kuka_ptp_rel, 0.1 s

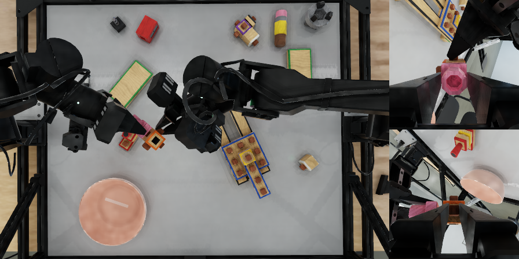R joints -9 106 77 -7 -29 -56, 4 64 194, -36 77 -52, -60 -62 -51, 13. L joints 20 72 48 -20 39 123, 6 109 218, -41 -75 -52, -29 -43 85, 30. Camera -5 -6 716, 1 1 -100, -1 -100 -1

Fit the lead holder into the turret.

R: GRIP(0.0)
L: PTP_REL {A1 -0.27, A2 -0.10, A3 -0.05, A4 0.07, A5 -0.20, A6 -0.19}
L: GRIP(0.0)
